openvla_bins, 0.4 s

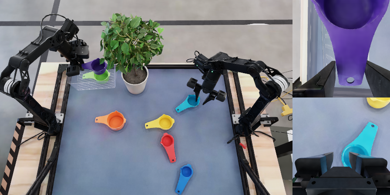R 267 20 1054, -23 76 61, -88 -42 20, 32. L -313 -153 1043, 25 38 89, 8 91 -41, 33. Camera 1027, 1 -42 -91

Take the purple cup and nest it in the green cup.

128 131 135 128 128 128 101 128 135 144 128 128 128 0
